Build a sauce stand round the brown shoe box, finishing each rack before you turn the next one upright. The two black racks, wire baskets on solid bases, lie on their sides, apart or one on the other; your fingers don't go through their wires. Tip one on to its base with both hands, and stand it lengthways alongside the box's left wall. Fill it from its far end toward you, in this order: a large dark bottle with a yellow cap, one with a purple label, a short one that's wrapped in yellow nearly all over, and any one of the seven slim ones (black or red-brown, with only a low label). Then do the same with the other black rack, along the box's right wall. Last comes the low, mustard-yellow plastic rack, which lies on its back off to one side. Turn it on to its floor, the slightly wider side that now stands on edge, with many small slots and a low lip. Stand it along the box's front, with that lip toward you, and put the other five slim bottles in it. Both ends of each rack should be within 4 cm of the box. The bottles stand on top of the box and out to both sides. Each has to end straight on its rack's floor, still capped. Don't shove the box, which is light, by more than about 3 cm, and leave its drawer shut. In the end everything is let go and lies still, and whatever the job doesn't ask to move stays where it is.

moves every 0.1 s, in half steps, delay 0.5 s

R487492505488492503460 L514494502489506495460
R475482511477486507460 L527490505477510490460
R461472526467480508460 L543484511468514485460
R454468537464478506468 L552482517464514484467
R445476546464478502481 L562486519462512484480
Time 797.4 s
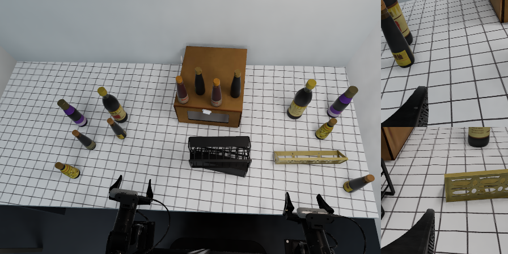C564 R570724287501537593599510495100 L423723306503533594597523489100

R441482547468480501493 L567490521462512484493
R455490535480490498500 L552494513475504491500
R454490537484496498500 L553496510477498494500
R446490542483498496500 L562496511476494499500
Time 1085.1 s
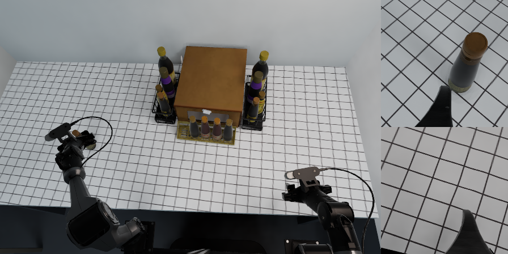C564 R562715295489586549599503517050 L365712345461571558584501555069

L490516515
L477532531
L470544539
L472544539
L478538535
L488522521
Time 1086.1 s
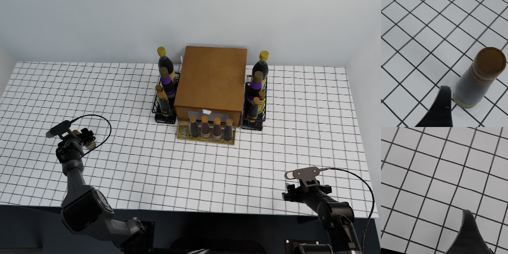C564 R562715295489586549599503517050 L360719351460571558583502555069

L496512515
L496510515
L495510513
L497510512
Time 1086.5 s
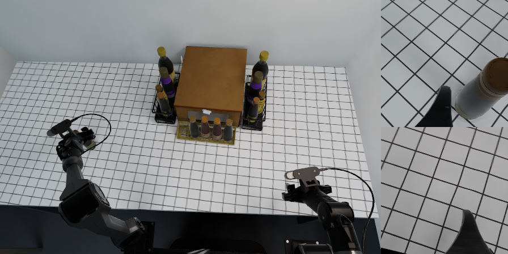C564 R562715295489586549599503517050 L357723354460571558583502555069

L499506510
L501502506
L502500504
L504498504
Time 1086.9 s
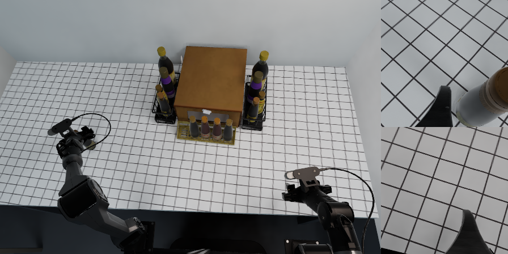C564 R562715295489586549599503517050 L356725356460571558583502555069

L504498504
L504500502
hold
L502500500500500500460
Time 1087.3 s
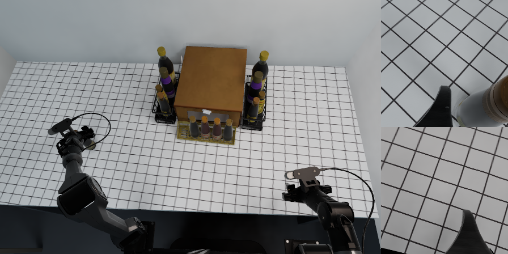C564 R562715295489586549599503517050 L355727357460571558583502555069

L502500500500500500460
L502500500500500500460
L502500500500500500464
L502500500500500500475
L502500500500500500476
L502500500500500500476
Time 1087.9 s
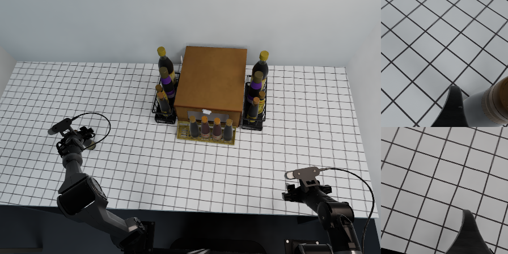C564 R562715295489586549599503517050 L355726357460571558583502555046

hold
L508472501500502502490
L514446500502506502490
L539438504500516502490
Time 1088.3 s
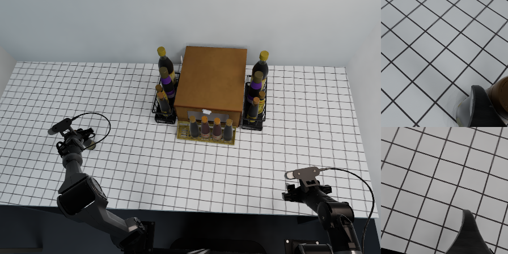C564 R562715295489586549599503517050 L355726357460571558583502555025

L556432512502524504490
L572440518503532506490
L581450519502534504490
L584458517504534504490
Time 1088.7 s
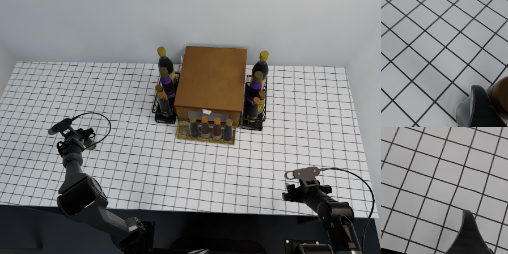C564 R562715295489586549599503517050 L356726357460572557583502555025

L586464513504534502490
L588468511504536502490
L589470508504536502490
L589470508504536502490
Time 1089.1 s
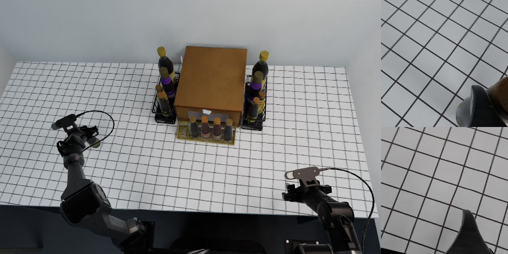C564 R562715295489586550599503517050 L365719358468572561590503544025

L589472506504534500490
L589472506504534500490
L591472504506534499490
L591472504506536499490
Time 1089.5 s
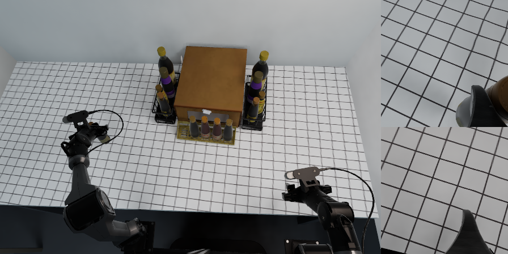C564 R562715295489586550599503517050 L379715360480572567597504526025

L593472504506536497490
L593474504504538498490
L593474504504538498490
L593472504504538498490
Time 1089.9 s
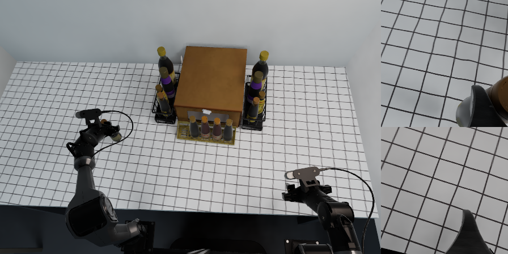C564 R562715295489586550599503517050 L393713360493571570600504507025

L593466506506538497490
L593464508506540497490
L593464508506542497490
L593468508504542498490
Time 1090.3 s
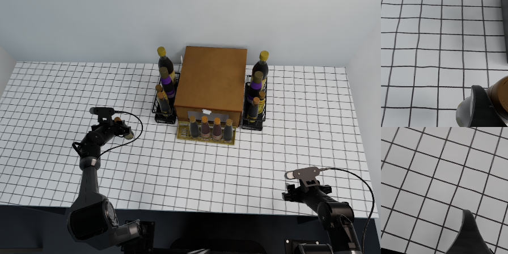C564 R562715295489586550599503517050 L407711361507571570599503487025

L593474508502544498490
L593478508502546498490
L595480508502546498490
L595482508502548498490
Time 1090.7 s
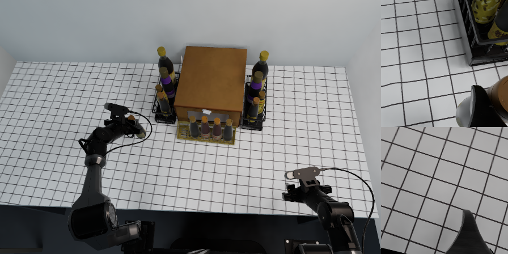C564 R562715295489586550599503517050 L422709361522571567594502466025

L598482510500550498490
L595488508500552498490
L593494508502552496490
L585502505502550496490
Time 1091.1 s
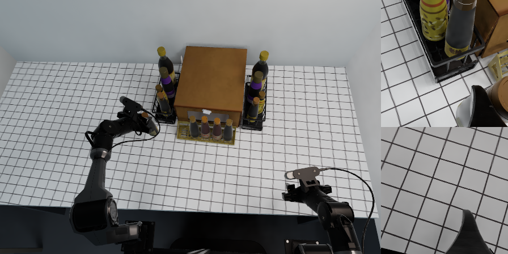C564 R562715295489586550599503517050 L436707362537572559583502445025

L575506504504544496490
L563504503504536496490
L542498501504524496490
L530498501503518494490
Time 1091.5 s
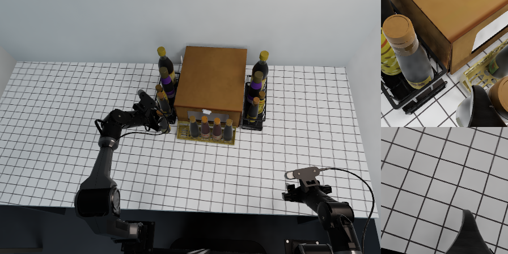C564 R562715295489586550599503517050 L450707364550573546566502425025

L522502502501514494490
L522502502501512494490
L522502502501510494490
L520498500503510494490
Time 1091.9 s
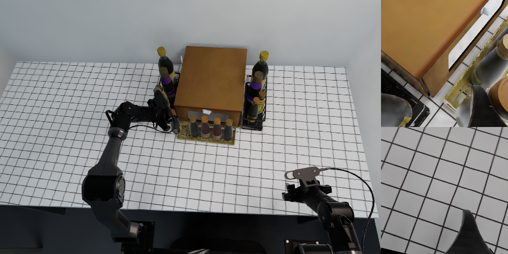C564 R562715295489586550599503517050 L460711365559573534548502412025

L518498500503510494490
L518498500503510494490
L518500500501508494490
L514494500501506494490
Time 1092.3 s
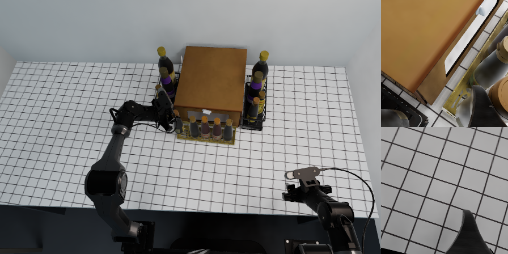C564 R562715295489586550599503517050 L462714366561573531543502410025

L512488501501504494490
L510484499503504494490
L510484501503502494490
L510484501503502494490
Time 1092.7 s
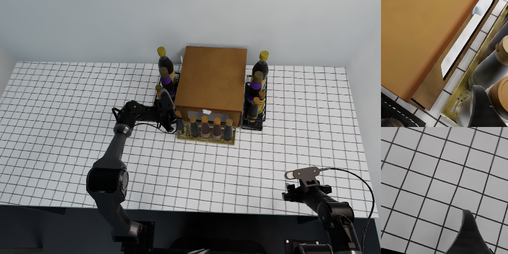C564 R562715295489586550599503517050 L464716366562573529540502408025

L508484499501502494490
L508486497
L504490500
L502492500
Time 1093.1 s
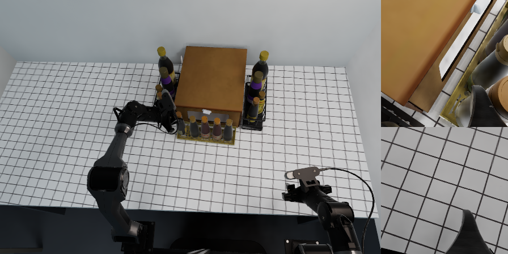C564 R562715295489586550599503517050 L464717366563573528539502408025

L502492500
L500496500
hold
hold
